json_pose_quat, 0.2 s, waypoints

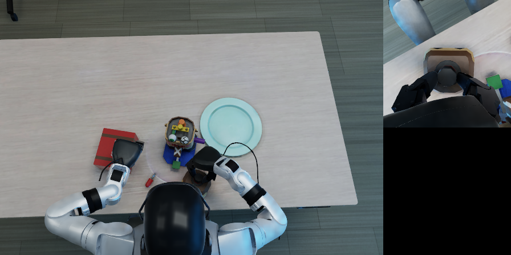R 203 -66 85, -38 16 -91, 47 88 -4, 27, tips -9 66 130, -11 99 129, -47 40 57. L 272 154 104, 15 5 -99, 87 -47 11, 30, tips 3 65 123, 3 102 129, 45 46 56. Camera 28 -32 1064, 34 -1 -94, -1 -100 1
{"right": {"position": [0.203, -0.066, 0.085], "rotation": [0.210, -0.240, -0.947, -0.031], "gripper": 0.027, "thumb": [-0.009, 0.066, 0.130], "index": [-0.011, 0.099, 0.129], "middle": [-0.047, 0.040, 0.057]}, "left": {"position": [0.272, 0.154, 0.104], "rotation": [0.018, 0.855, 0.513, 0.075], "gripper": 0.030, "thumb": [0.003, 0.065, 0.123], "index": [0.003, 0.102, 0.129], "middle": [0.045, 0.046, 0.056]}}

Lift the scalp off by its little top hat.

{"right": {"position": [0.207, -0.067, 0.087], "rotation": [0.196, -0.241, -0.950, -0.034], "gripper": 0.000}, "left": {"position": [0.291, 0.160, 0.104], "rotation": [0.014, 0.804, 0.593, 0.034], "gripper": 0.036, "index": [0.003, 0.101, 0.129]}}
